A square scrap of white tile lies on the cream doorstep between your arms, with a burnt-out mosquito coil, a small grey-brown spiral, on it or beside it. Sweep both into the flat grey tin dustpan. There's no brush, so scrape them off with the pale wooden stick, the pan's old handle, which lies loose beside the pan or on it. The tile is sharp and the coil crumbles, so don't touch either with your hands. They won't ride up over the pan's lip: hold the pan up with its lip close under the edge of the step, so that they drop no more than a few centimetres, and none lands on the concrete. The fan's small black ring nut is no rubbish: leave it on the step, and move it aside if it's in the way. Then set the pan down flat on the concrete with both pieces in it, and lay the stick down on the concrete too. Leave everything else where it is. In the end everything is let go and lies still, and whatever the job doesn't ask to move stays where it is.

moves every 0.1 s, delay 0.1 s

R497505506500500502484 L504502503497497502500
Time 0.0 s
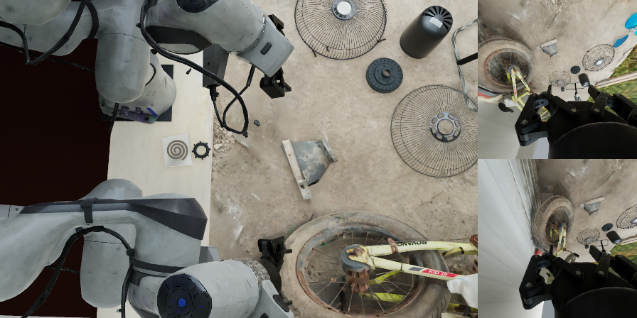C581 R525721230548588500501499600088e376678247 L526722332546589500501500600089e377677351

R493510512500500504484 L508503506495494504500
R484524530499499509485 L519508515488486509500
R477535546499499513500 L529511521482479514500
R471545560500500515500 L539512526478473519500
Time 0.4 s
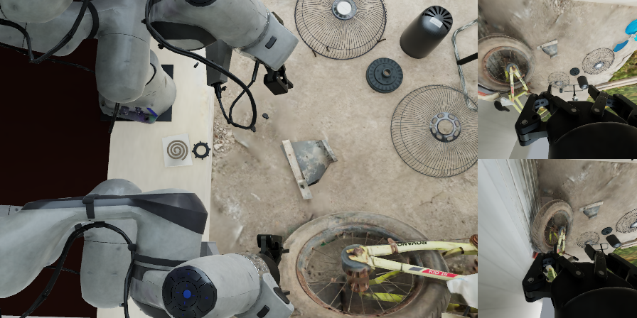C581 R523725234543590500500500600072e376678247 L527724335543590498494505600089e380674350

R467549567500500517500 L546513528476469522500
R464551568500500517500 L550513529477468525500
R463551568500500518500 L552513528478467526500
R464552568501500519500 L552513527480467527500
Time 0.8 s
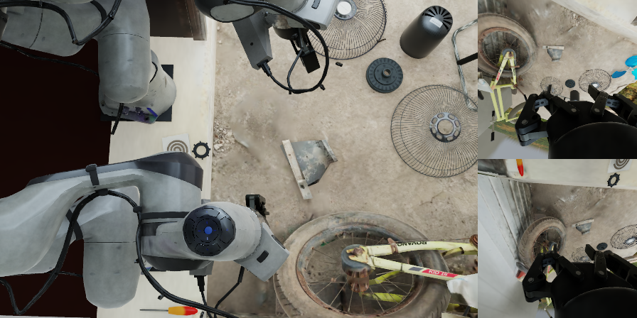C581 R513740253526596499498502600072e377677245 L536729345528595488462522590089e398661347

R465553568501500520500 L551512527482467527500
R466554568500500521500 L546510523485471525500
R466555569500500522500 L542507520488475522500
R466556569500500523500 L533503513491482517500
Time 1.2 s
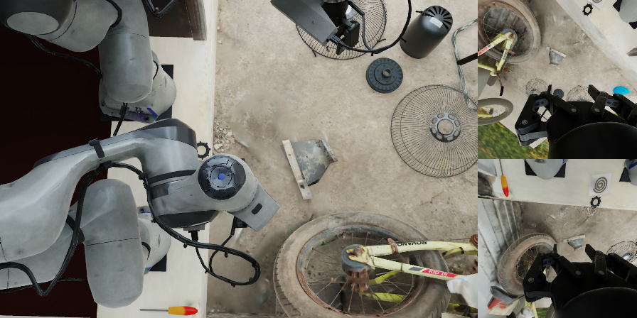C581 R502756272509600498496502600072e383671242 L548734353508597478430521568089e425651348

R468556570500500523500 L524499508493487512500
R469558568500500525500 L515495503495492507500
R469560568500500527500 L509493499496495504500
R470565562501501524500 L505492498497496502500
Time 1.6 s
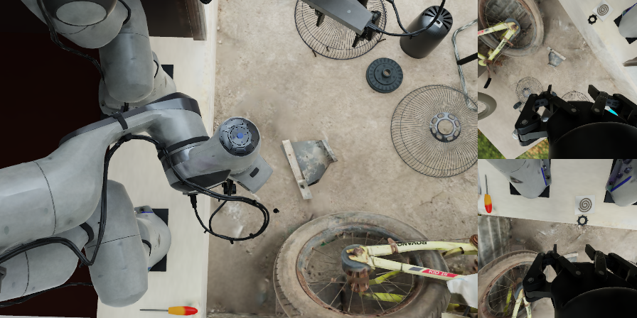C581 R491773290488599497493502600072e401659244 L555736357499597474420515559089e439650351

R470568558501501521500 L503492497498497501500
R473565544501502514500 L503493497498498501500
R476558533501502509500 L502494497498498501500
R482542522501503505500 L502495498
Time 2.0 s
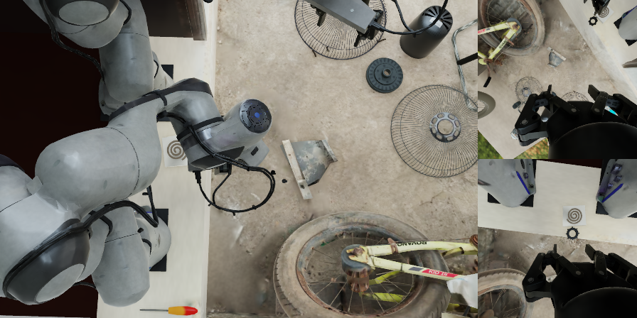C581 R483793303471596496491501600072e428651253 L555735357499596474419515557089e440650351

R487528515501503503500 L502497499
R493513511501503501500 L502499500
R497504509501503500500
R499499508501503500500 L502502500
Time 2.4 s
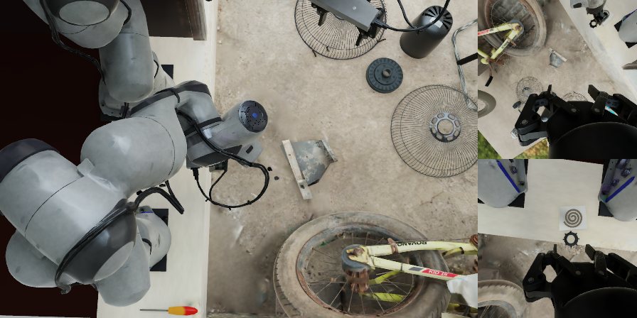C581 R479802305467594497491501600072e441651257 L555734356499596473418515556089e440650351

R499498508
R499498508
R499499506
R499499504
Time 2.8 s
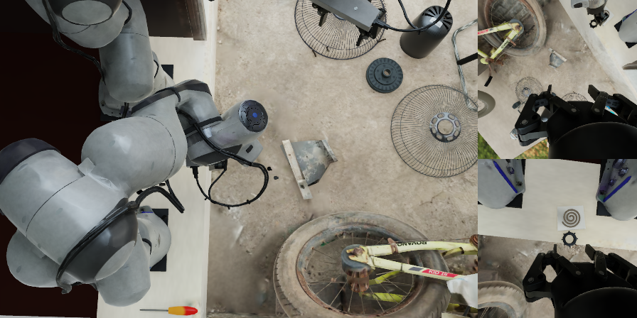C581 R479802307467594498493500600072e442651258 L556735356499596472418515556089e441650351

hold
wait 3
R499505500
R497509500
R493519500
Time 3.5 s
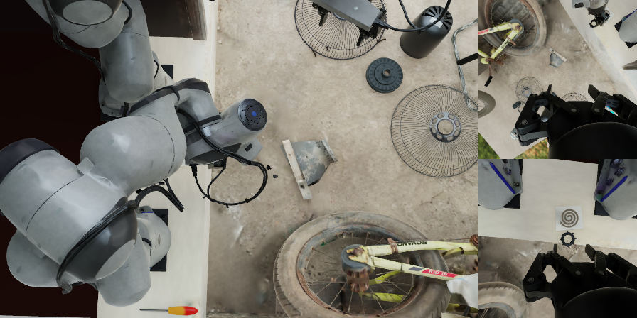C581 R479802308468595498494500600072e442651258 L556735356499596472418515556089e441650351

R488529499
R485534498
R484535497
R487528498
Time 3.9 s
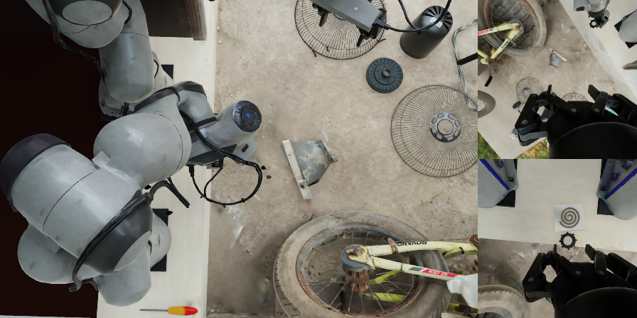C581 R477808308469595499494499600072e447652260 L556735356499596472418515556089e441650351

R490521498
R493513498
R496507498
R498503498
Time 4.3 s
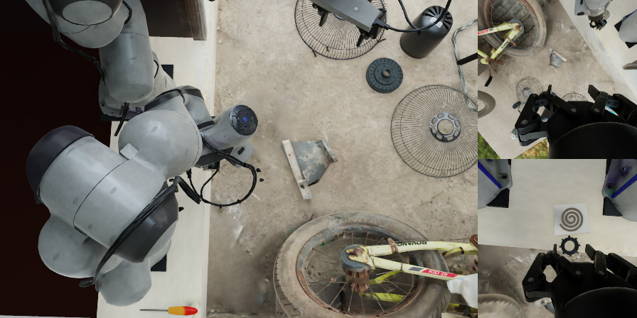C581 R475814308467594499495499600072e454654263 L556735356499596472418515556089e441650351

R498502499
R498502499
R498502499
R499502498
R499502498
R499502498
R499502498
R499501498
R500501498
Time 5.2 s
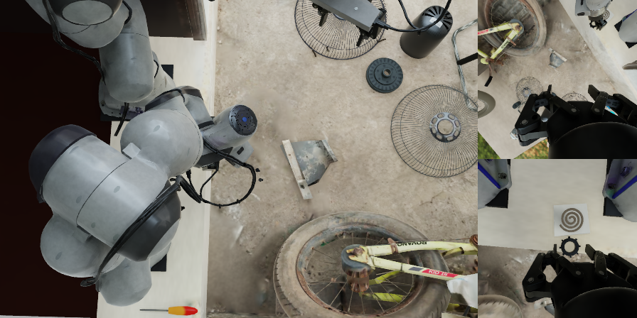C581 R474815308467594499494499600072e455654263 L556735356499596472418515556089e441650351

hold
hold
hold
R501500499500499500489
R501501499500499500489
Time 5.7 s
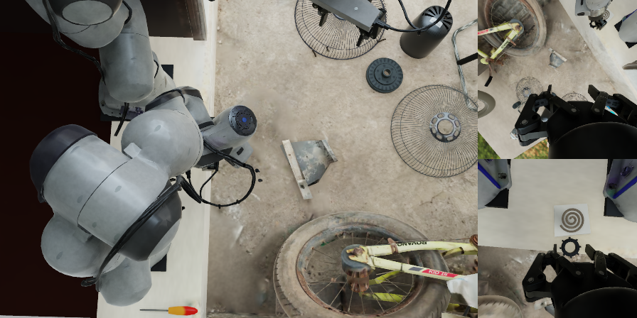C581 R474815308467594499494500600072e455654263 L556735356499596472418515556089e441650351

R501501499500499500460
R501501499500500500460
R500501499500500500460
R500501500500500500460
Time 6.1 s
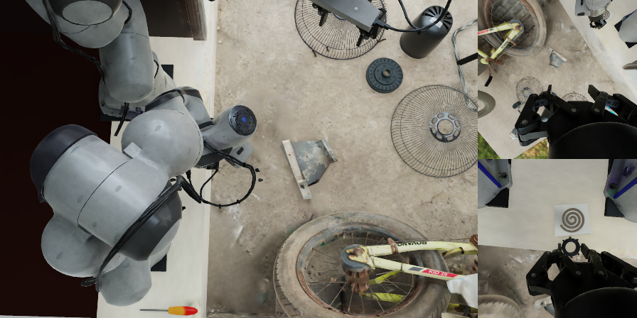C581 R474815308467594498494500600053e455654264 L556735356499596472418515556089e441650351

R500501500500500500460
R500501500500500500460
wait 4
R500495500
R500490500
R500482496
R499473491499499500490
R497472479499494502490
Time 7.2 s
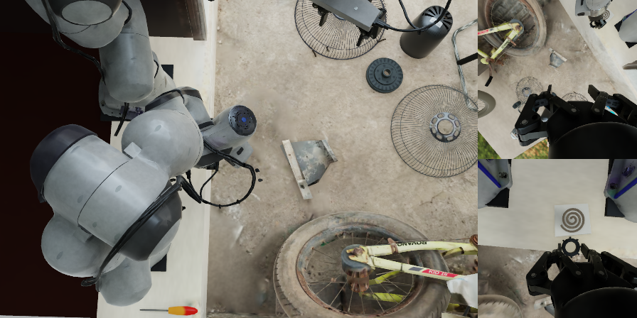C581 R474815308467594498493500600053e455654263 L556734356499596472418515556089e441650351

R497472467499489503490
R496476451499483504490
R496481440499480505490
R496484440499481506490
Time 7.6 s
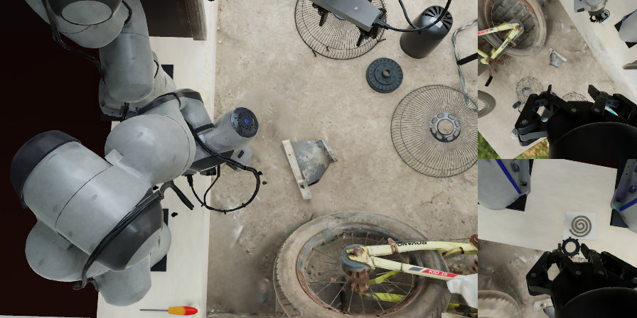C581 R471811300463593492482501598053e449652260 L556734356499596472418515556089e441650351

R496486444500482506490
R497492458500487504490
R498498469501491503490
R499504481501495501490
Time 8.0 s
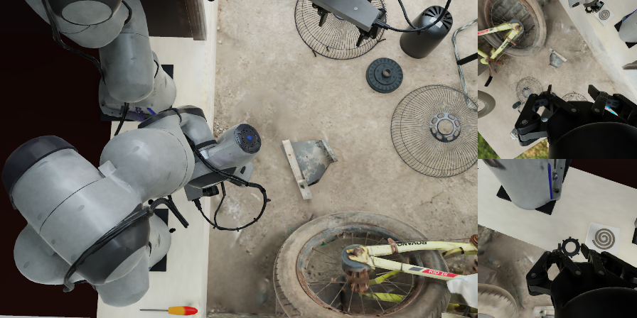C581 R470811286459590485467501594053e446651258 L556735356499596472418515556089e441650351

R501508489501497501490
R502510494
R502510497
R502507498
